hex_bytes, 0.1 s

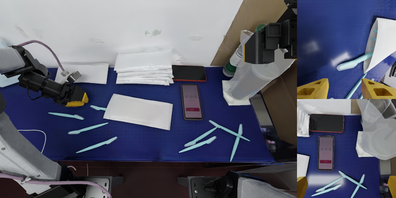R 271 242 230, -1 88 47, 100 0 1, 94. L -260 503 247, 69 72 -8, 71 -70 -6, 36. Camera 541, -1 89 45, 100 1 0

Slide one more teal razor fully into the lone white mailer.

8008008008008008000008098117E881881E8169F1
